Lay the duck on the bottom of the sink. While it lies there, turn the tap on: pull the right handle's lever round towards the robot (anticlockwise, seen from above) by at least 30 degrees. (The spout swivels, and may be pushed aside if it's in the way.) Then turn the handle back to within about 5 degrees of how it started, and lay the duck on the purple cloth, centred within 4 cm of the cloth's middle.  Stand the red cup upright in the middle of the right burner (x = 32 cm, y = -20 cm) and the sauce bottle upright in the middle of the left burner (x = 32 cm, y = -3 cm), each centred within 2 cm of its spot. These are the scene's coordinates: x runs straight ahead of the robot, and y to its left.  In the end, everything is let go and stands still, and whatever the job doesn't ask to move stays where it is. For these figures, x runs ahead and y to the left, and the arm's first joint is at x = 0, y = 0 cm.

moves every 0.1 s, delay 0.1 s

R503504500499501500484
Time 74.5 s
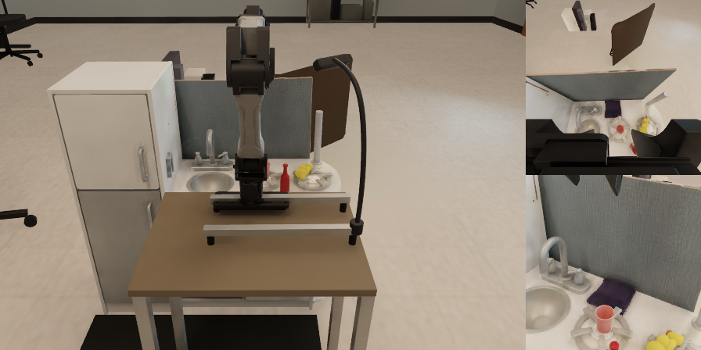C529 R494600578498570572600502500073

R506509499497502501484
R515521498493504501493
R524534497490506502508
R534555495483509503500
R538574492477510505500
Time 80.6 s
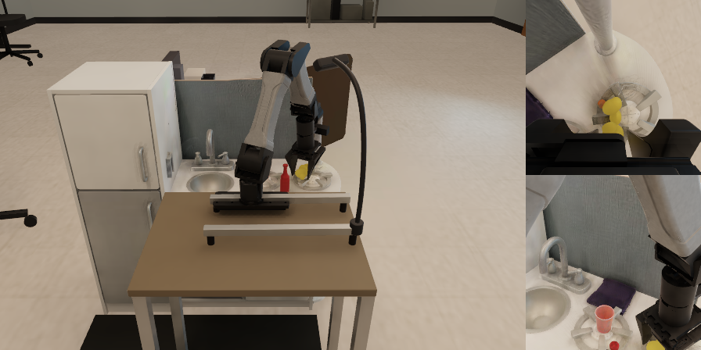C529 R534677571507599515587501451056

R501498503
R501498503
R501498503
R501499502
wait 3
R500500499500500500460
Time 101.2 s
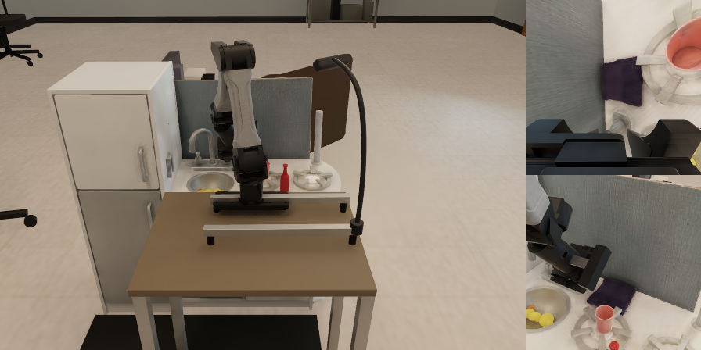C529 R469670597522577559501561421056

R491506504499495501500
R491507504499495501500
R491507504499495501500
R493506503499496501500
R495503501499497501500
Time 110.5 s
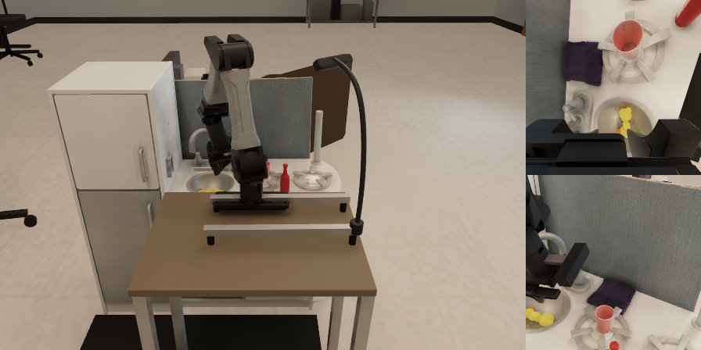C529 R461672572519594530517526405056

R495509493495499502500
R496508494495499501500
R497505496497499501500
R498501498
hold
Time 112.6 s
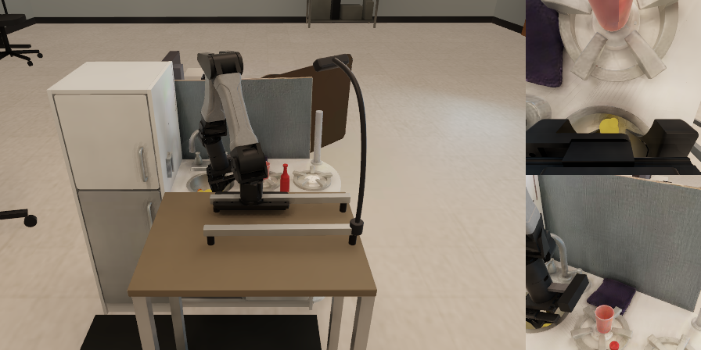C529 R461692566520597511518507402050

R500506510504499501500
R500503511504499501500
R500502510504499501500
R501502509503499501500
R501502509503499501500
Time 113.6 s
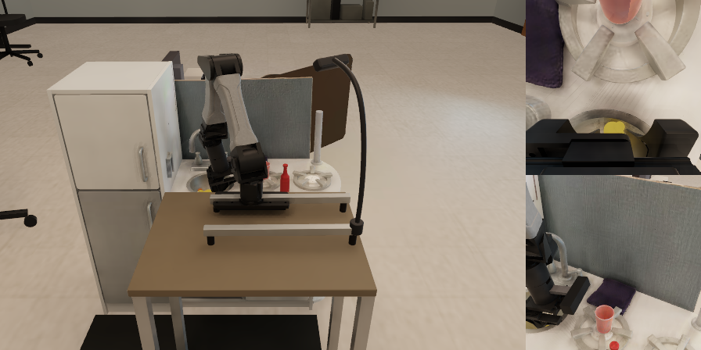C529 R460695568519597514519511402050

hold
hold
hold
R500500499500500500463
R500500499500500500463
R500500499500501500477
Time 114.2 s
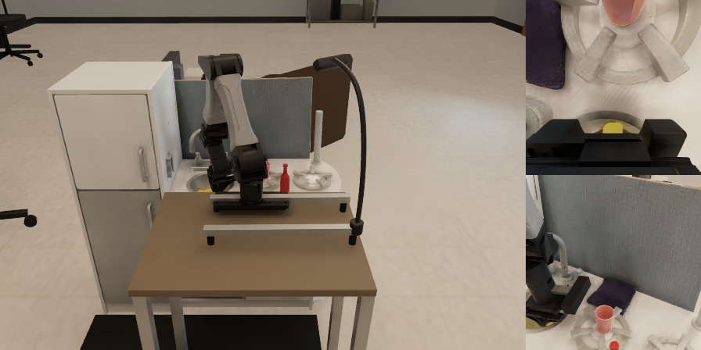C529 R460695568519597515519511402026

R500500498499500500489
R500500498499500500489
R501500499499500499489
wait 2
R501500498
R501501497
R501501496
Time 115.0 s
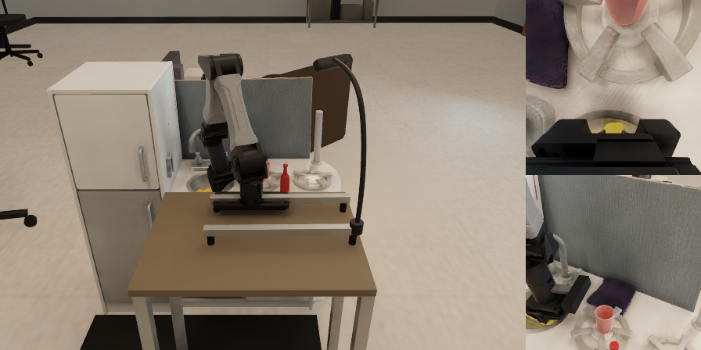C529 R460694569519597515519511402026

R501501497
R501500497
R500500498
R500500498
hold
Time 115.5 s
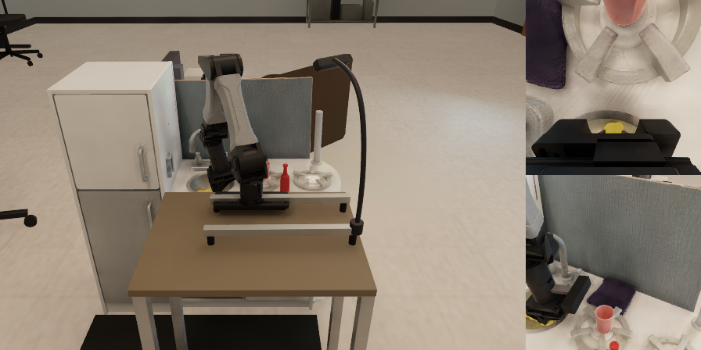C529 R461694568519597514519510402026

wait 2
R500496500
R500491500
R500478500
R499465501
R503451507503501501490
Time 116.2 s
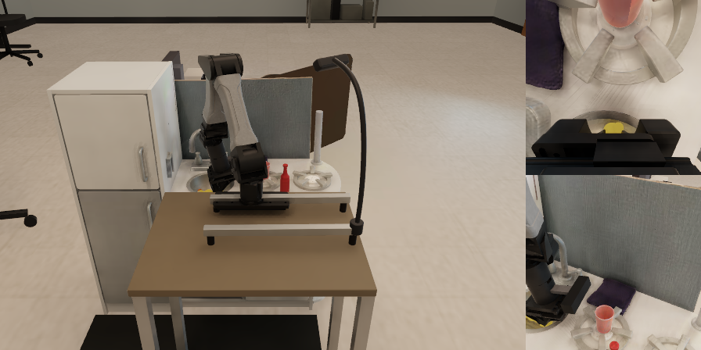C529 R462693566521597510519506402025

R506443515505502502490
R519451525507503502490
R532462531507505501490
R546473541508506501490
R552476548510505500490
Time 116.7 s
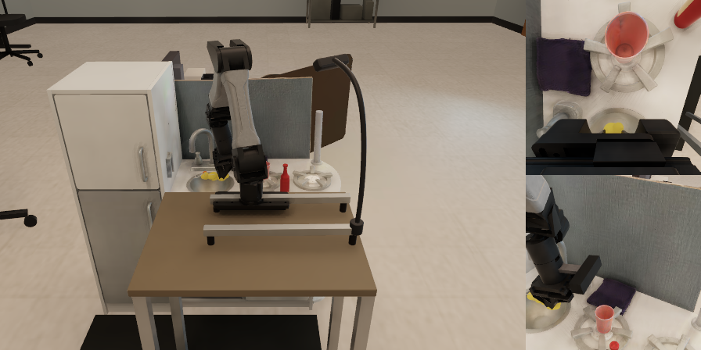C529 R468679573520597514513511402025

R554476554512504500490
R552476557513503500490
R545480552512502500490
R540485546511501500490
R531494535509500500490
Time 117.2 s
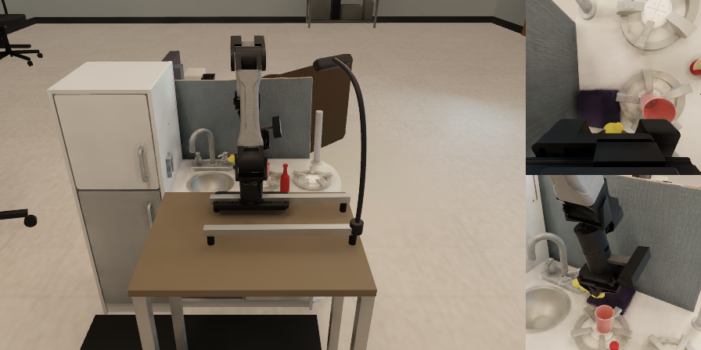C529 R491672593522595523502523403025

R524500529507500500490
R514509522506499501490
R508515519506498501490
R504514515506498501490
R502511514506499500490
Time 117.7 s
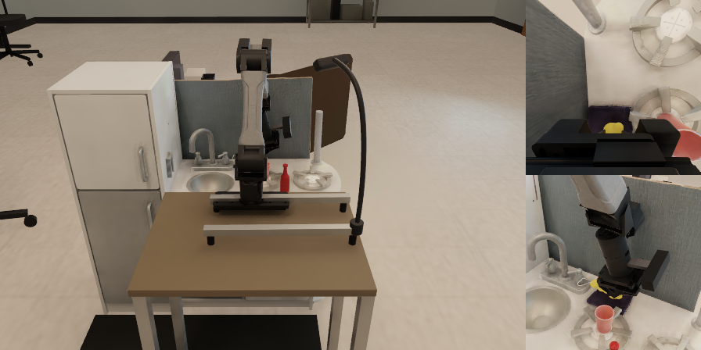C529 R496677597522595523501523403025

R503504514506499500490
R503500513506499500490
R503498511506499500490
R503498511506499500490
R503498510505499500490
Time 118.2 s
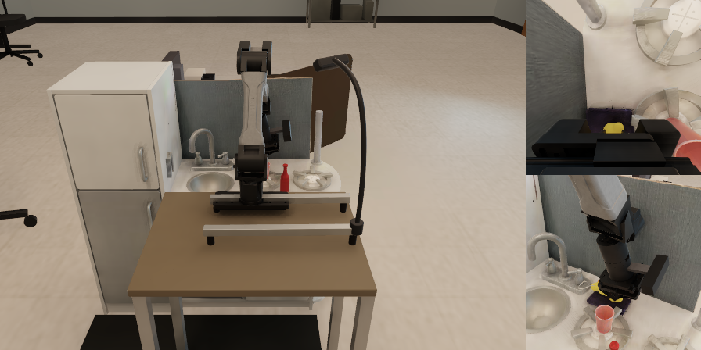C529 R496678598522594525501525403025

R503498509504499500490
R502499506503500500490
R502500504
R501500502
hold
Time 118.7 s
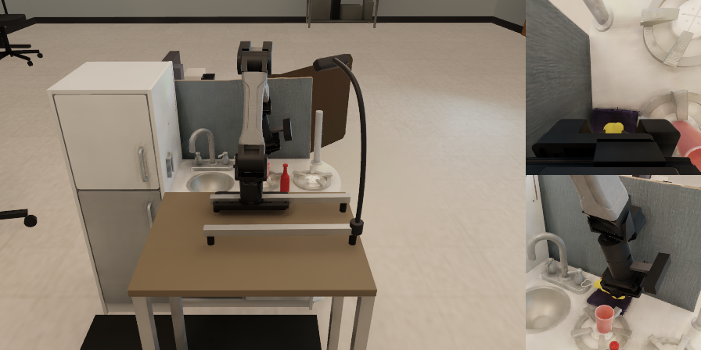C529 R497677601522593528502529404025

R500502498
R500502498
R500502498
R500501498
hold
hold
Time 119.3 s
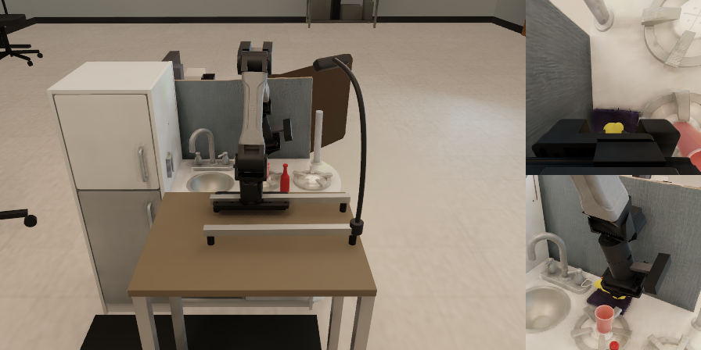C529 R497678601522593529501529404025

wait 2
R500500498500500500540
R500500498500500500540
R500500498500500500531
R500500499500500500509
hold
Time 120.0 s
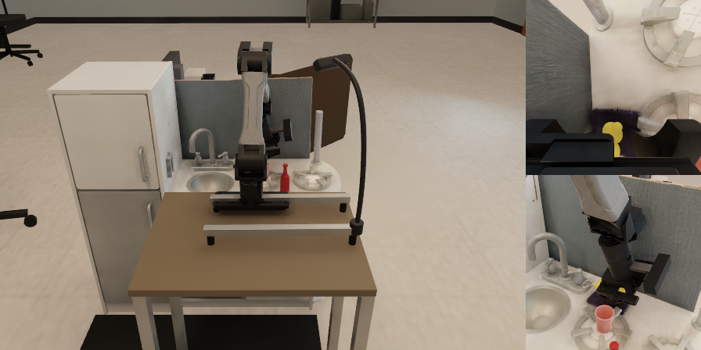C529 R497678600522593528501529404066

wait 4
R500494501
R500490501
R500478500
R500465499
R502456491498500502500
R503450485496499503500
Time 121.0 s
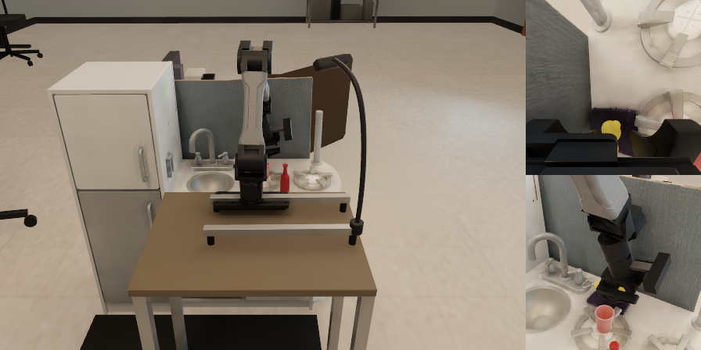C529 R497675599521594527501528404064

R506450471491499504500
R507452457487498506500
R506459448484498507500
R506467442483497508500
R503481444483497507500
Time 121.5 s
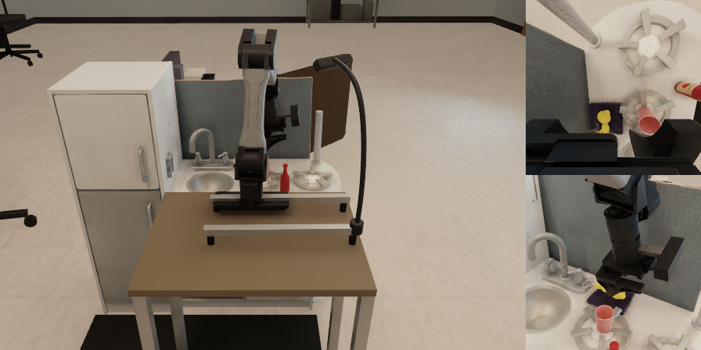C529 R501659588515597517499518402064

R501493446483496507500
R497498457486496506500
R497497469490497505500
R496493482495498503500
R497492490498498501500
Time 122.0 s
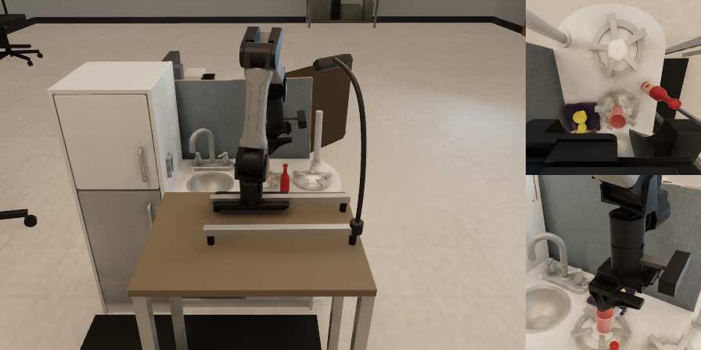C529 R503659574509600503500503400064

R497491493
R498490494
R498490495
R498490495
R498492496
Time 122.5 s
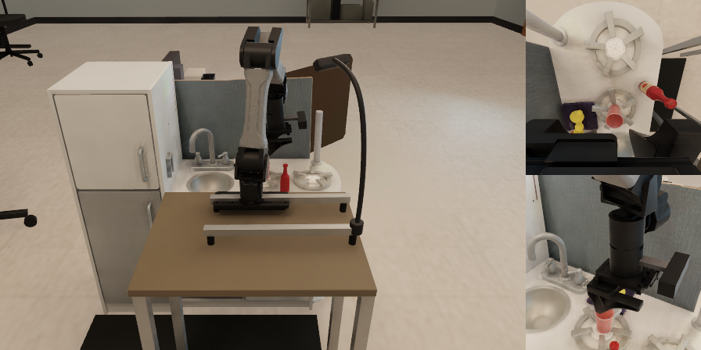C529 R502658573508600502501502400064

R498495497
R498499497
hold
hold
hold
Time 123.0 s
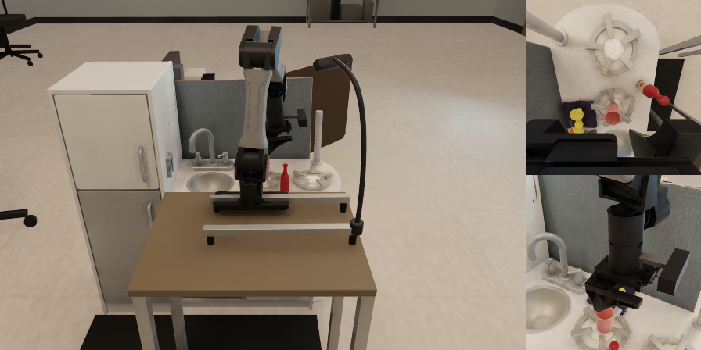C529 R502657572508600502501502400064

hold
R500513501
R500522501
R501529503
R501525507
R502526510
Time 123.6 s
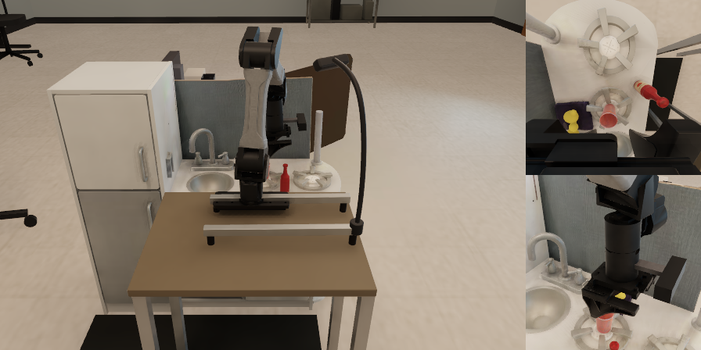C529 R502661570508600500501500400064

R502525510
R502525509
R501524507
R501522507
R501521507
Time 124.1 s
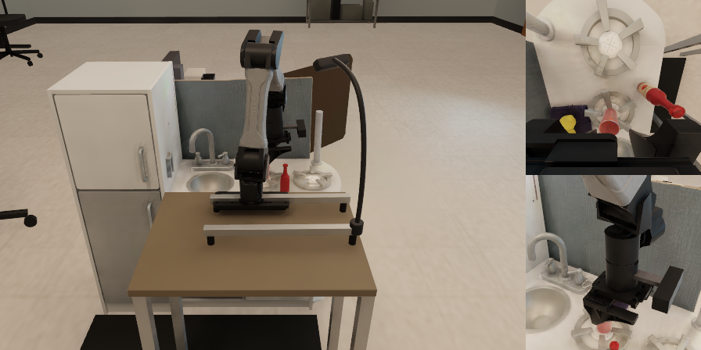C529 R502666570508600501501501400064

R502521507
R501521506
R501519505
R501515505
R501513505
